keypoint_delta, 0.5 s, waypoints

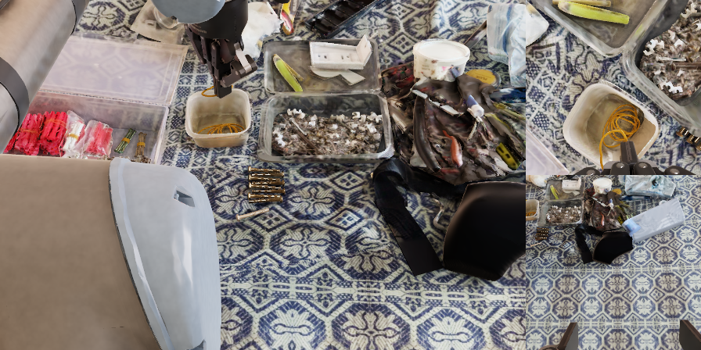R 305 299 207, 0 88 47, 100 1 -3, 88. L -60 677 685, 0 100 0, 61 0 -79, 2. Camera 769, -1 79 62, 100 1 0

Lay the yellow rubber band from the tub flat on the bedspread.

L500491500497500505503499498
